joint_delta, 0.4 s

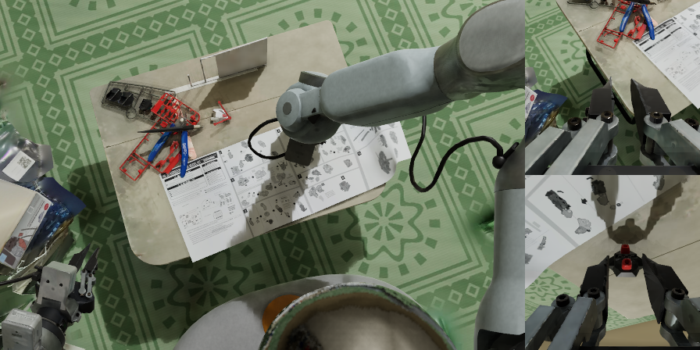R joints -143 -72 69 93 -5 -26 -45, 505 -158 24, 35 -21 -91, 50 87 0, 26. L joints 121 -52 -65 -131 -32 25 27, 300 293 157, 67 -36 -65, -48 -88 0, 14. Camera 128 46 1237, 21 -5 -98, -24 -97 0

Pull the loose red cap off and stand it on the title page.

R520541568458619633449487 L467591561523496497494499
